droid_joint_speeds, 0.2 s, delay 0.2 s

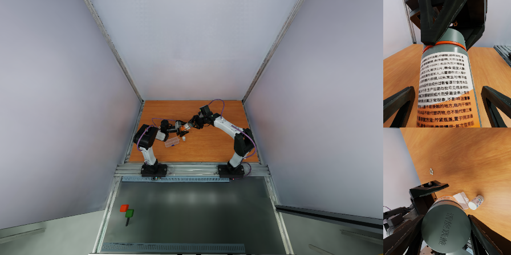R joints 33 98 76 -30 -30 65, 327 8 185, 17 72 -67, -28 -62 -73, 50. L joints -17 107 34 65 62 8, 315 51 145, 18 -98 -8, -98 -18 0, 81. Camera -162 6 967, 50 0 -86, 0 -100 0

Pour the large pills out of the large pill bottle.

[-0.14, -0.07, 0.06, -0.25, -0.02, -0.18, 0.92, 0.20, -0.25, -0.05, -0.49, 0.13, 0.25, 0.11]
